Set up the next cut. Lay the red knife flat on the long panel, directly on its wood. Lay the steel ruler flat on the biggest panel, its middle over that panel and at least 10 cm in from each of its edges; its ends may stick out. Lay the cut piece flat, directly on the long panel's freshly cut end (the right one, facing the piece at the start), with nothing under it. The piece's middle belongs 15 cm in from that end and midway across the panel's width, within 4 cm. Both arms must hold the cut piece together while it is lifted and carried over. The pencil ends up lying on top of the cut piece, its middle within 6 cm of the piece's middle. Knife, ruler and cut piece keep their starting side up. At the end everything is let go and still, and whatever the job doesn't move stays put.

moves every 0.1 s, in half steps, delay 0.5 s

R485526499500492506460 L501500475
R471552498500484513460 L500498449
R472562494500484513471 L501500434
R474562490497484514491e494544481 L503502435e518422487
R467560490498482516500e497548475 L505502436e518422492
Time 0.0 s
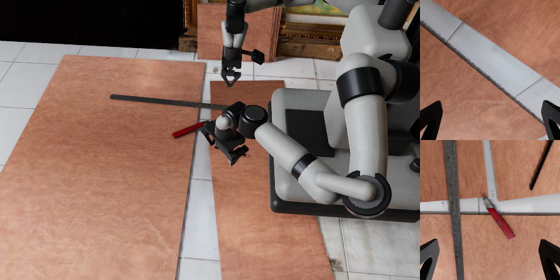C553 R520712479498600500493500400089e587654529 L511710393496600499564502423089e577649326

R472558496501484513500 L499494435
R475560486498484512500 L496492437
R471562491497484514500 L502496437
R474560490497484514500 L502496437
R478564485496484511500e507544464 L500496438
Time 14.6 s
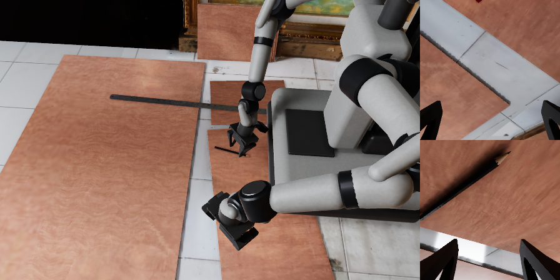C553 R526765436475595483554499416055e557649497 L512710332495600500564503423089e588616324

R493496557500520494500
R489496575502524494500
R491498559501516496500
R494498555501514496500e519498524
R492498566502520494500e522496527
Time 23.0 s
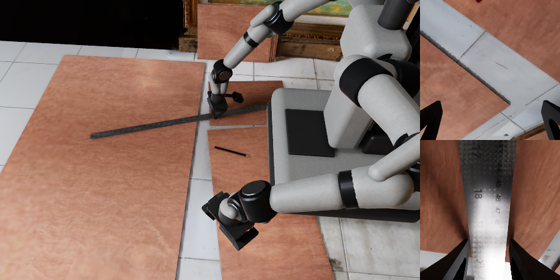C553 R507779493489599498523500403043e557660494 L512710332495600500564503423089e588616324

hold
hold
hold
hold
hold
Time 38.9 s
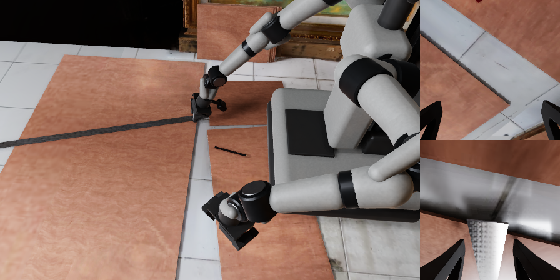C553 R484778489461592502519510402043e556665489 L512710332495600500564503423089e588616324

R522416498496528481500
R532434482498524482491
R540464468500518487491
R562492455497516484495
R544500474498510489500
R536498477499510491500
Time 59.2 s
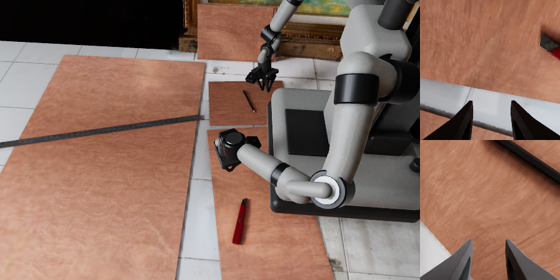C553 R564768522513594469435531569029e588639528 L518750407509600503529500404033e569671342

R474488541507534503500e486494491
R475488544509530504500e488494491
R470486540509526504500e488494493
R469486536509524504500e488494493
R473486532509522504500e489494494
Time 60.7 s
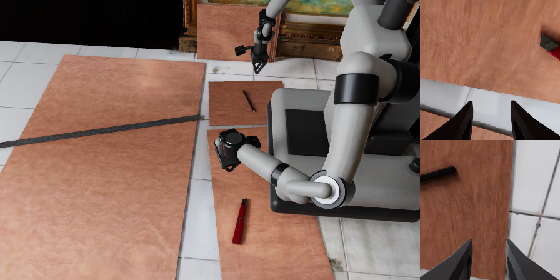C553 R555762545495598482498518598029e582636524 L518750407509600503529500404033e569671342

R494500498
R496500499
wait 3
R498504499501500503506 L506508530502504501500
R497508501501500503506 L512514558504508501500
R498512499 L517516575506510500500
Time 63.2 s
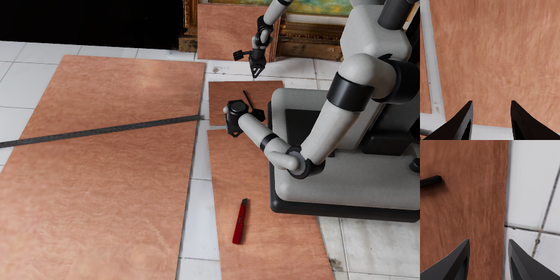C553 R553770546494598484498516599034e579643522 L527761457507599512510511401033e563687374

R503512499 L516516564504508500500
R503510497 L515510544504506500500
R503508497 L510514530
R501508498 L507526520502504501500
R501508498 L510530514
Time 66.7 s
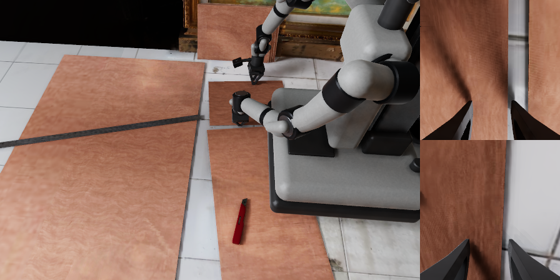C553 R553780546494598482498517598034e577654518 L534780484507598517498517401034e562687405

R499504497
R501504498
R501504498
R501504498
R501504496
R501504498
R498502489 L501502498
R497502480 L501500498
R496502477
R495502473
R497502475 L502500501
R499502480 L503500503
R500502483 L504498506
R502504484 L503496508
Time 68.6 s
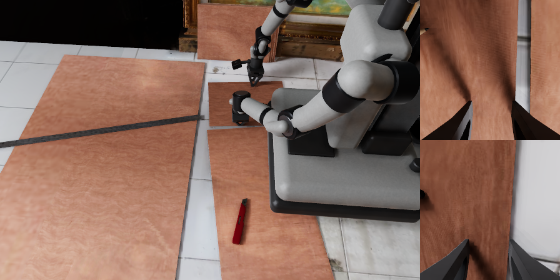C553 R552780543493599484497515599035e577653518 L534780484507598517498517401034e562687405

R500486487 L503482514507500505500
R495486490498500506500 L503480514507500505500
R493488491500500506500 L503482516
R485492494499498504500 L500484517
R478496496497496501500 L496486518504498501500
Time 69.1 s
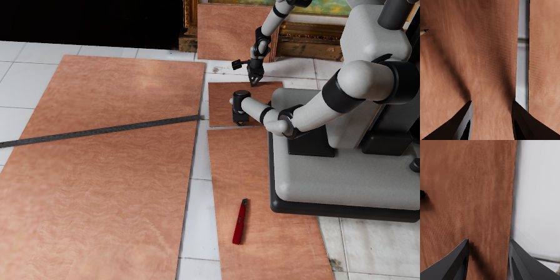C553 R552780543493599485497515599035e577652518 L535780484506599515498515401034e563687405

R464498499497492501500 L486484520504492501500
R451498501499488502500 L475484521504490501500
R462498499499492502500 L483486521504494500500
R472500494 L487488518504496501500
R474504495497496501500 L487490518504496501500
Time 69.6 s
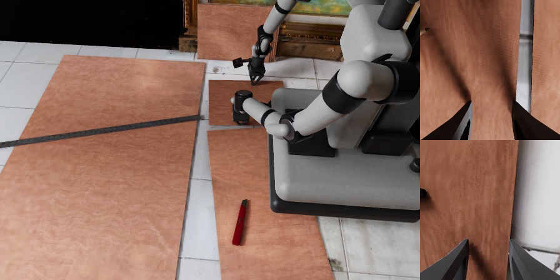C553 R551777543491598485496515599036e577649520 L534778484504599516498516401034e563689403

R472510496498494499500 L486496520504496500500
R481518493497496497500 L488502519503496497500
R495514496498498495510 L488498515504500495512
R504508500498500495510 L488492510506504496512
R506502502500502496506 L486492508504502500507
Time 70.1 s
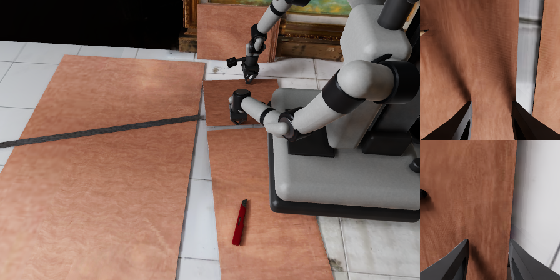C553 R544777544491598485491514599036e574652517 L531778484503599515503515401034e562687405

R504500512 L493496497
R502500518 L498498493
R502500518502500494500 L504500495500502494500
R504502512502498488500 L514508492499504487500
R502502507503498493500 L508504497500502489500
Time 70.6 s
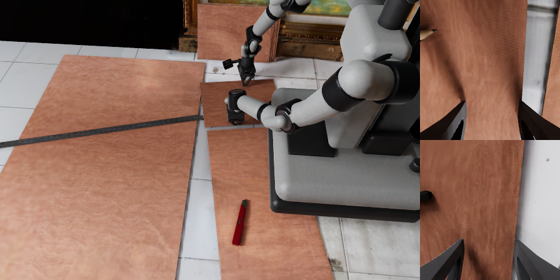C553 R542779543494598482490517598044e572656513 L528779486506598518505517402045e560685409

L500496504
R503500508 L499496504
R503498508
R503498508
R502498507
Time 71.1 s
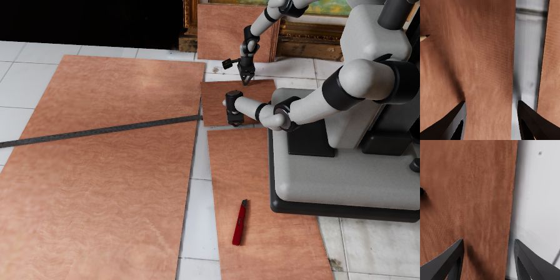C553 R542779545498598483490517598044e571658511 L530780484511598518505518402045e559684410

R502498507
R500498506
R500500504
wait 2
R507502505501502498490 L497502497500502500490
R514504508501504498490 L495504496500504500490
R511504500500504500494 L495504496499502502494
R505504491
R502502490
R498502489 L499502502
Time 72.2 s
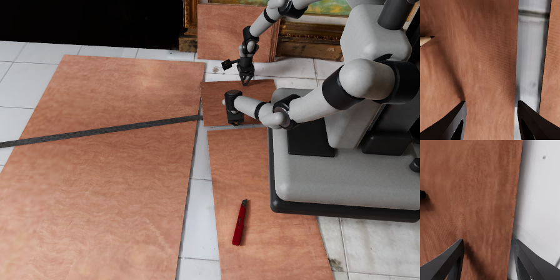C553 R542779545499599483490517598041e570658511 L530779485512598519504518402042e559682411

R497502484 L499500502
R497502486 L502498505
R497502486 L501496509
R497502490498500499494 L503496508498500499494
R498502493498500499494 L503492510500500500494
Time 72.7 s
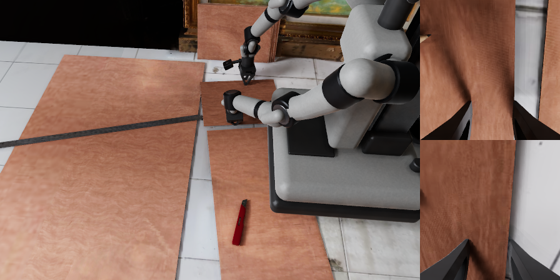C553 R544780545499599484492516598034e571658512 L529780485512598518503518402035e558681412

R496502494497500501495 L501492509503500499495
R496504488 L501496509
R497504486 L502496507
R497504486 L501494509
R497504486 L502496507
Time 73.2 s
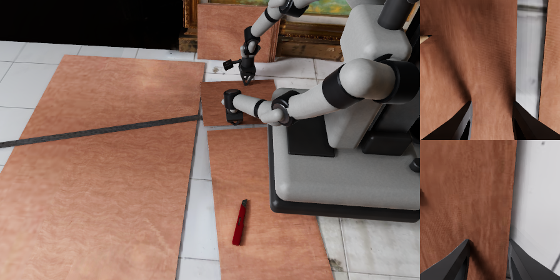C553 R544780546499599485493515599030e571657512 L529779485512598517503516401031e558681413

R496504488 L502498507
R496504488 L502496507
R496502488 L501494509
R496502488 L500496504
R496502488 L500496504
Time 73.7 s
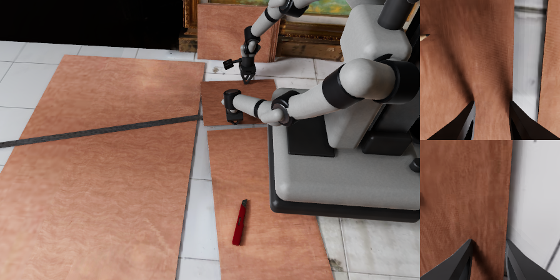C553 R544780546499599485493515599029e571658512 L529779485512598517503517401029e558681413

R495502490 L500496504
R495502490 L502498505
R497502490 L500498506
R497502492 L500498506
R497502492 L502498505
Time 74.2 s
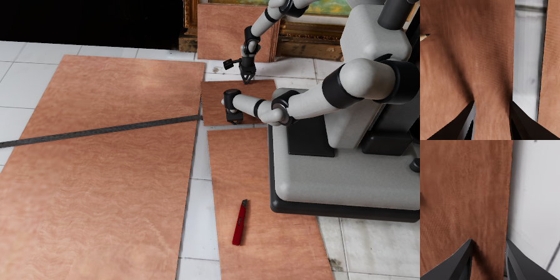C553 R544780546499599485493515599029e571658512 L529779485512598517503517401029e558681413

R498502493 L502498505
R498502493 L502496505
R497502490 L500496504
R497502492 L500498504
R497502492 L500498506
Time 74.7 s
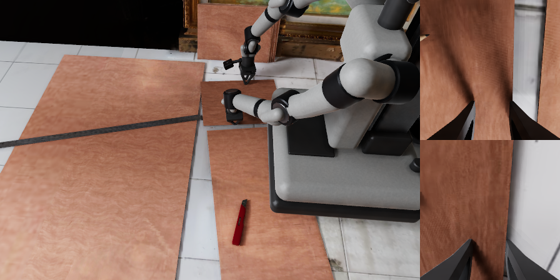C553 R544780546499599485493515599029e571658512 L529779485512598517503516401029e558681413

R497502490 L498498506
R497500490 L500498506
R497498490 L500498506
R497490490 L502488507
R499480491497498501500 L502476507501498503500
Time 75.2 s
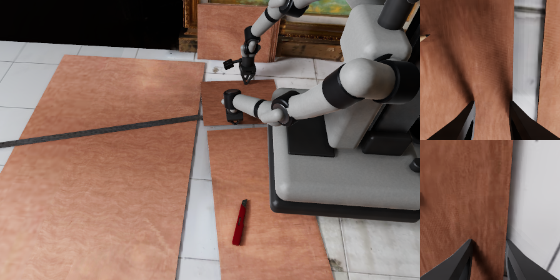C553 R544780546499599485493515599029e571657512 L529779485512598517503517401029e558681412

R493478491 L500476506
R488482491499498504500 L499482504
R478490479 L490490492502496501500
R470494472497496503500 L483492483502494501500
R458496458 L473494470502494501500
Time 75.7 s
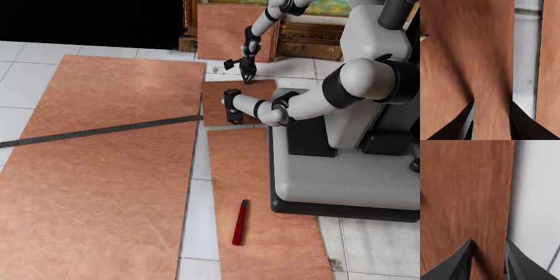C553 R545779545500599485492515599029e571656513 L530778484512598516503516401030e558681411

R451498449497494501500 L465496461
R450498445 L464496459501496503500
R451496449 L465494463
R454494451 L464494465
R456496447 L463494462
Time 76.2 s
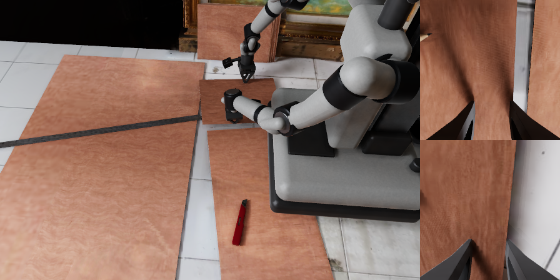C553 R541776542499599485490515598029e571652513 L527775481510598517505517402030e558684404

R454496442 L461494457
R453496437 L460494453
R453494433 L461494449
R453494433497502503500 L462494447
R455494432 L462494447502500501500
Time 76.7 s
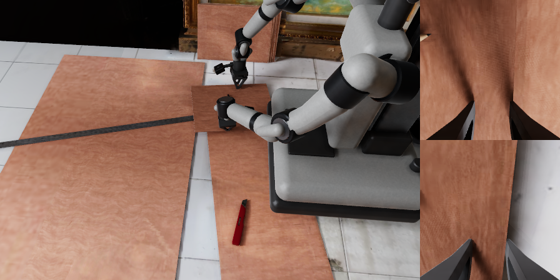C553 R533775533499599485488515598029e567652510 L519775472509598517507516402030e556683398

R457494432 L462494447
R460494431 L465494446
R458492431 L465492446
R461486434 L468488449501502503500
R463482435497502503500 L470484450
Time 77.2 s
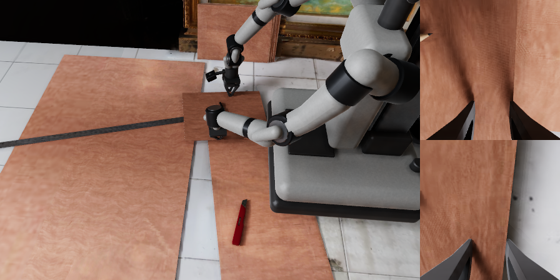C553 R522775519498599485488515598029e562652505 L509774458509598517507517402030e552679393

R466476436 L473478451
R472472434 L473474451
R476470433495502502500 L479474449
R480472433 L484476447
R488476431 L491480445504502500500
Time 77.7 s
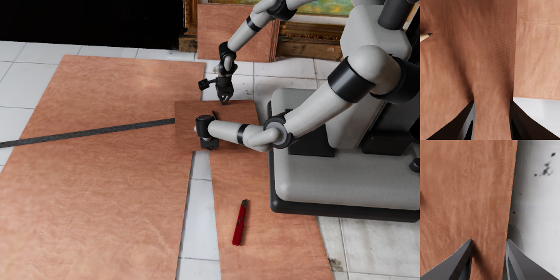C553 R516774506498599485488515598029e559652500 L502772445508598517506516401030e550676388

R491478433496502499500 L496484447505504498500
R491488433494504500500 L498496448504504500500
R491498433495504502500 L494504447506504502500
R494510431495504502500 L496512447506504502500
R498518431494502500500 L500518449
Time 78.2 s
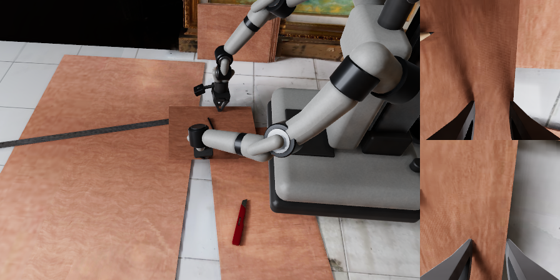C553 R512769492497599484489516598029e558649499 L497767431507598517506517402030e549673379

R499514452 L503516469
R494510466 L506516479503500497500
R490508470 L504512484505502498500
R489508468 L504512482
R492506476 L505510491
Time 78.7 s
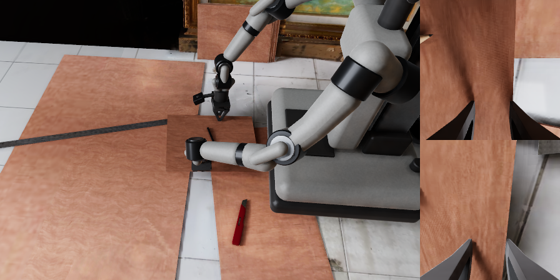C553 R512769477497598482491518598029e556650497 L496768417507598519501519402030e549672372

R491504484497504501500 L505510498
R490504486e494500481 L506508500505500498500
R492504486e493500480 L507508498
R494502483 L507510498
R489500485 L507510498
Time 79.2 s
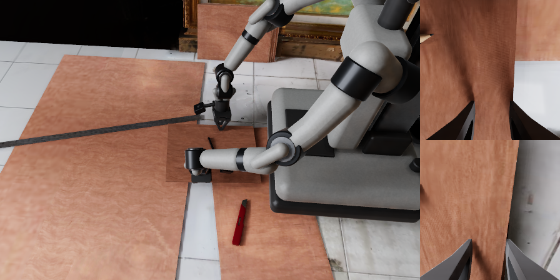C553 R513772469497598480491519598029e555654493 L496771409508598519501519402030e549672372

R493504489498500499500 L507508503
R493504489 L507506505
R495502490 L505504504
R495498492 L503502508
R494496493 L503500510
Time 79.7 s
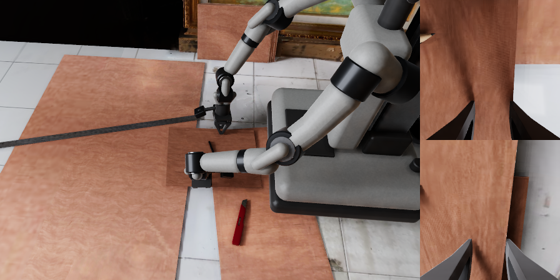C553 R513774466497598479492520598029e555655490 L497774406508598520501520402030e549672373

R493496495 L505500510
R493496495 L503500510
R493496495 L503500510
R493496495 L505500510
R493496495 L505500510
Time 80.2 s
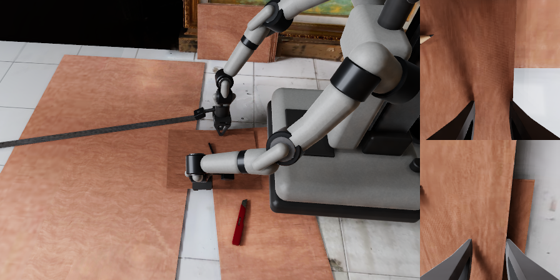C553 R513775465498598479492521598029e554656489 L497775405508598520501520402030e549673373

R493498495 L503498510
R493496495 L503500510
R493496495 L503500510
R494496493 L503500508
R496498494 L503500510
R496498494 L503500510
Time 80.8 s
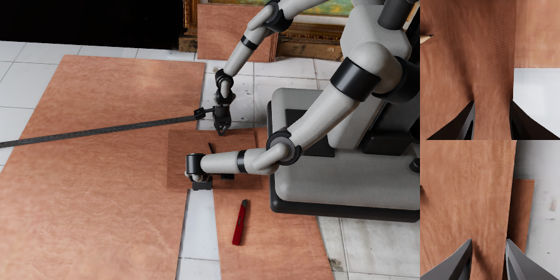C553 R513775465498598479492520598029e554656489 L497775405508598521501521402030e549673373

R496502488500500496500 L504506501503500493500
R496506481499500491500 L505512493503500486500
R500506483499500491500 L512512502500500487500
R508508497 L516512515504500491500
R523506502 L532512516503502493500
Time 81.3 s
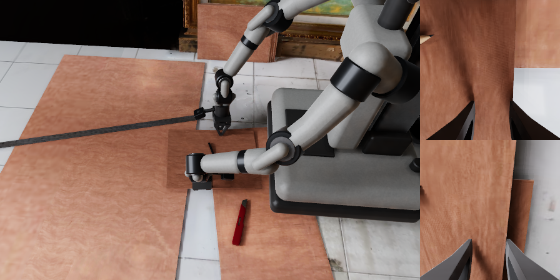C553 R513775465498598479492520598029e554656488 L497775405508598520501520402030e549673375

R534504500498500499500 L542508514502502494500
R543502499 L546504513
R539498493 L545504504e530508437
R538494489496504500500 L545506500503500499500e528506449
R540494496496504500500 L544502508
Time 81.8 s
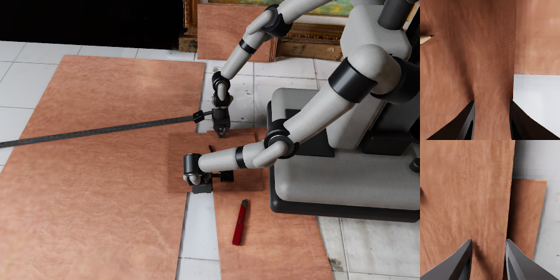C553 R514776463502598480493520598029e554657486 L499777403514597520503520402030e549675377

R544496502498504499500 L543498516503502499500
R545498504500506500500 L549502518503504497500
R545498504499506502500 L549504516503504499500
R545496504497506501500 L549502516503504499500
R545496506 L551502517503504499500
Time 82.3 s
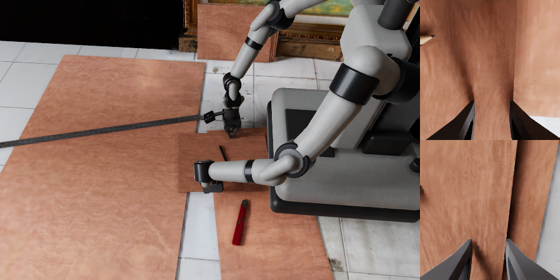C553 R525777464504598479494521598029e557656493 L508777404515597520502520402030e555676366

R543496505499504502500 L547502516503504499500
R539496504499504502500 L546502515
R533496504 L542502514503502497500
R518498503 L532502512
R515498501500502500500 L528502511
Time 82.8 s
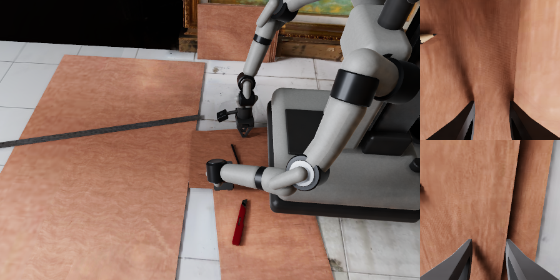C553 R538777465503598479497522598029e561654501 L518777406516597519498520402030e561677357

R513500500 L529502509
R516500502 L531504509
R511500500 L524504509
R508502501 L522506510
R508504501 L520508510
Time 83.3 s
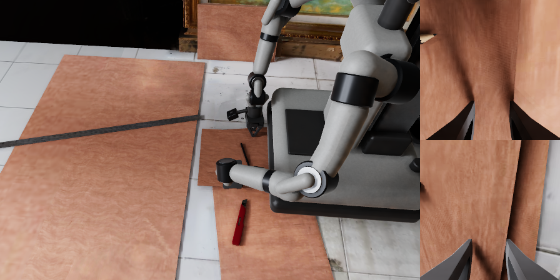C553 R547777466502598478499522598029e564653505 L526777407516597520496520402030e565677352

R510506502 L524510511
R510506502 L522510510
R504504500498500499500 L515506510501502498500
R502504501 L511504511
L511504511
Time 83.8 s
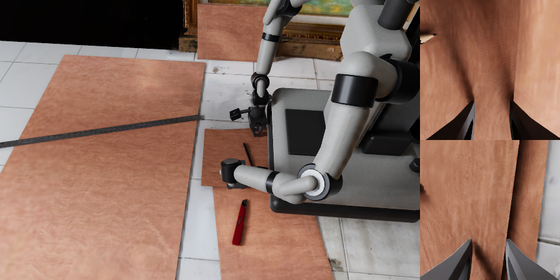C553 R549778466502598478500522598029e564653506 L529777407516597520497520402030e566677351

L511502511
L511502511
L511504511
L511502511
L511502511
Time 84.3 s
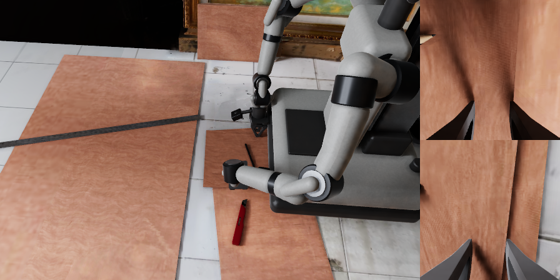C553 R551778466503598478501522598029e565654506 L530779407517597519497520402030e567678351

L511504511
L511504511
L509502510
L511502511
L511504511
L511504511
L511502511
R500500504500500500505 L509502505501502496505
R498498510500500500505 L508502501501502496505
R499498515 L506502496
R499498515500500500507 L505500491500500500506
R500498513500500500506 L504500491500500500506
R501498515 L504502489
R500500517 L503506486
R500500517 L503506486
R500500517 L503506486
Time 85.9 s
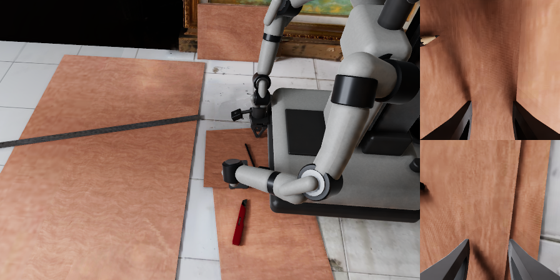C553 R551778466503597477501523597037e565654506 L531778409518596521496522402037e567678351

R500500517 L503506486
R499500515 L503506486
R500502513 L501506485
R498502510 L498504489
R499502508 L497502492
R499502508 L497502492
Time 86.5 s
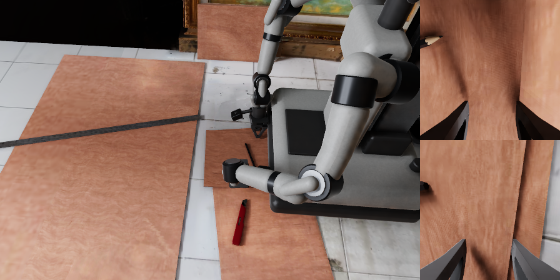C553 R551778466503597476500524597040e565653506 L531778409518596522496523403041e567678351

R502500507 L497502492
R500500504 L498500493
L498500495
L500500496
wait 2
R497494501 L496494499
